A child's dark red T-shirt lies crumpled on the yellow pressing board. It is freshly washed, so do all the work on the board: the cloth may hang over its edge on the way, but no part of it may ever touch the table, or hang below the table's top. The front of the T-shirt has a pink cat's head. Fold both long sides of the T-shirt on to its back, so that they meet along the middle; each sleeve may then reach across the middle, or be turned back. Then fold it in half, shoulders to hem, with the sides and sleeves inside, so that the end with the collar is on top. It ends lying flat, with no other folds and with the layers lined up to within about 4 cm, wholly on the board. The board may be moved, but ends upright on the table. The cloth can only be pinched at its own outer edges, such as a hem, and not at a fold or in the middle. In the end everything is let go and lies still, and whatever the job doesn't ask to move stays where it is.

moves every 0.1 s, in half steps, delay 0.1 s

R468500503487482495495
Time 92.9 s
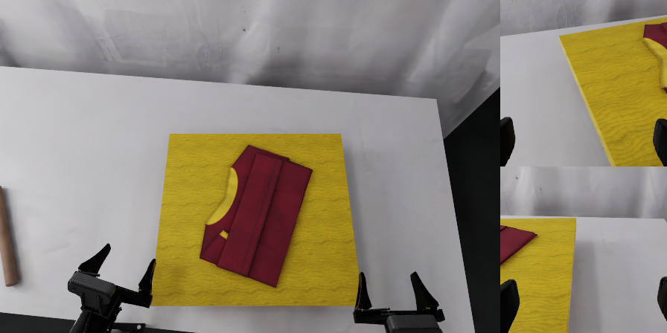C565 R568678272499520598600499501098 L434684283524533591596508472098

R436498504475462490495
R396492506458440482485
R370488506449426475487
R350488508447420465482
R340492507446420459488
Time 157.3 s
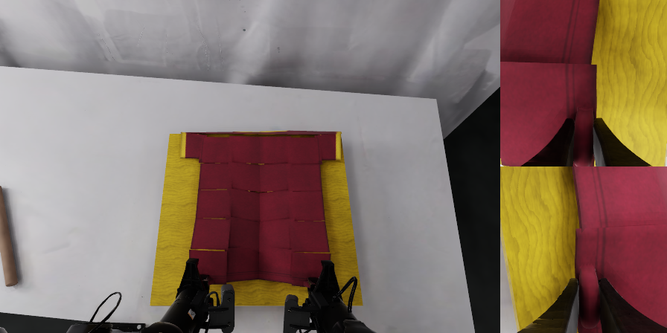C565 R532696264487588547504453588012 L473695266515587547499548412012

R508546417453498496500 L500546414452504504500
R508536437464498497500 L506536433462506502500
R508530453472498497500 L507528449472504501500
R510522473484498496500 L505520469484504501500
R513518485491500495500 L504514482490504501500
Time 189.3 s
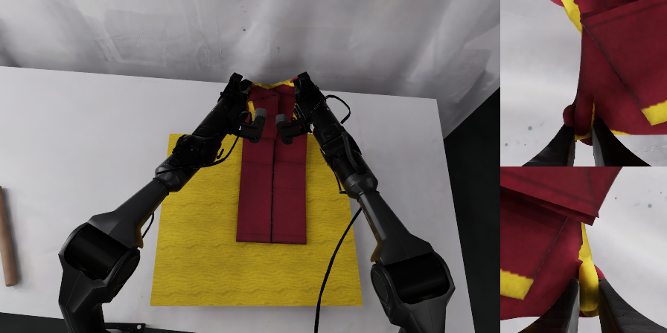C565 R527658377471522593468406513011 L498659375543522587485597483012

R495406466527474512500 L474390482538490495500
R494416476523484510500 L475400492530492493500
R495426484517490510500 L476408500524492494500
R495432490515494509500 L476412504522494494500
R497434492513496509500 L476414504520494494500
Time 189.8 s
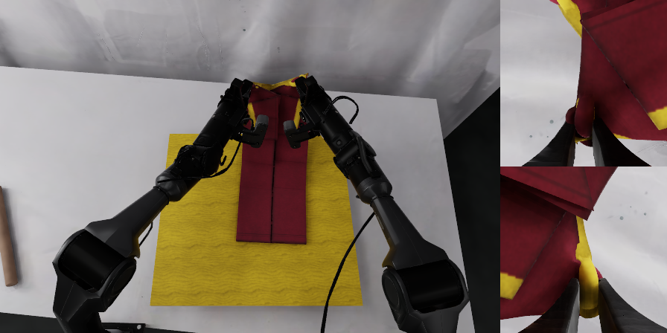C565 R526655374462516591469405504011 L498656373541516590484598490012

R499434492515496509500 L476414504519494492500
R499434492515498509500 L476414504519494492500
R499442494513498507500 L478426506517496492500
R500458496508500503500 L484448505512496495500
R500476500 L488472505506498497500
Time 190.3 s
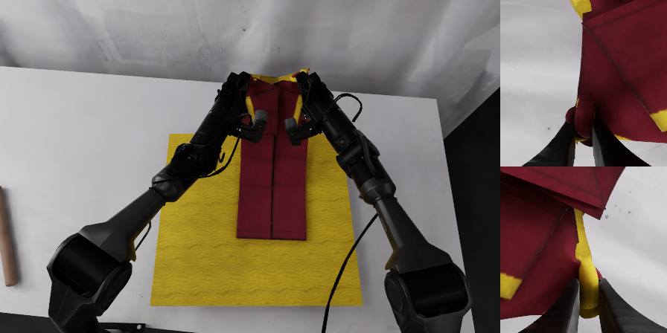C565 R526648373460511591472404499011 L496647372540509591487599496012

R500492500 L494490503
hold
hold
hold
hold
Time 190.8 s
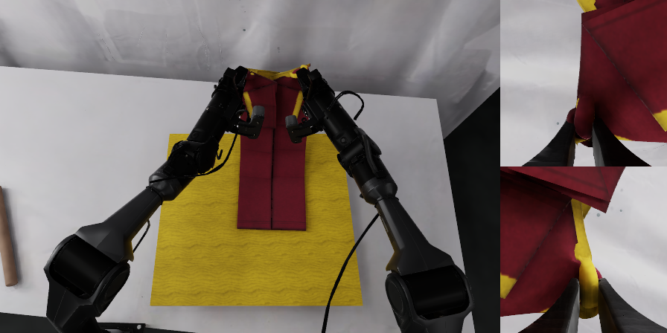C565 R526646373460509591472404497011 L495645373540507592487599498012

hold
R504506480500498500500 L504506480502500500500
R506510459 L506510459
R509518425506496501500 L509518425506500497500
R511524403510496501500 L517526398510502499500
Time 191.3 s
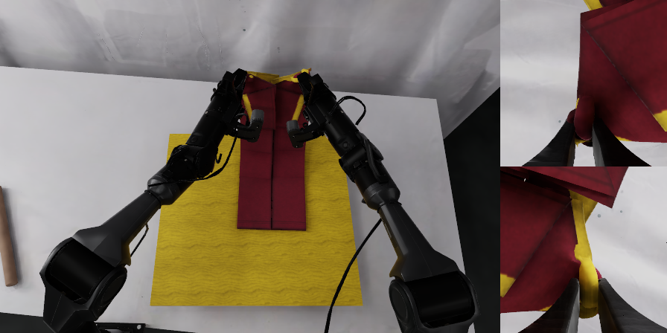C565 R526647369460509591472404497011 L495645369539505592487599500012

R512532388512500501500 L515536384510502497500
R509538383512502501500 L511544378508502497500
R505548383508502501500 L503554381
R495558384506500501500 L497564384
R494570388 L494576390498498498500
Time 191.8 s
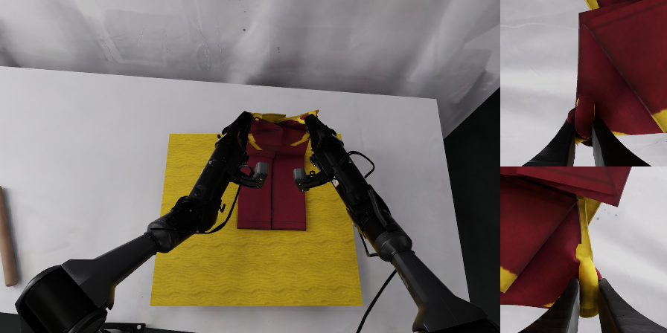C565 R529654346460504592472404493011 L498652346542499591488599506012

R494578392500500500500 L494584394
R495586400496500500500 L493592402492496501500
R495590406492500499500 L491598406488496501500
R497588420490500499500 L491596423484496503500
R498584430488500499500 L492598432484496505500
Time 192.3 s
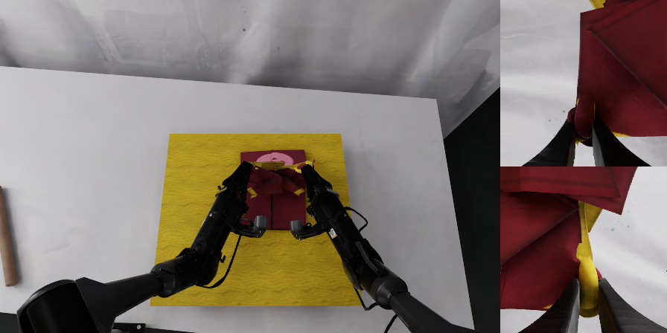C565 R529670324460507592473404496011 L497667324541502591489599503012

R497572448490498499500 L491588451484496505500
R496568460490498499500 L492578461484498505500
R497556470490498499500 L491562471486498505500
R498546476492498499500 L492552477488498505500
R499532484494500499500 L493538485492498505500
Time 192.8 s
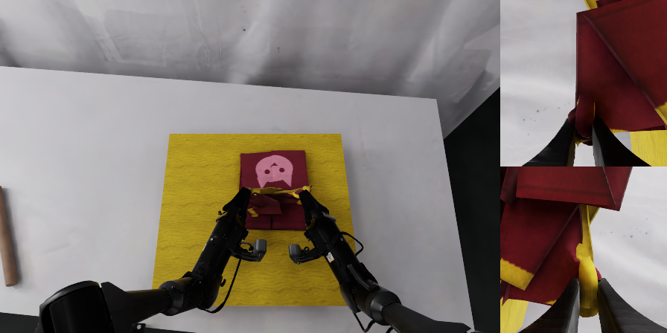C565 R528681315460512591473404501011 L497679316540510591489599494012

R497524488 L493530491494498505500
R497518492 L493524495497500506500
R497518492 L493522495497500506500
R497518492 L493522495497500506500
R497518492 L493522495497500506500
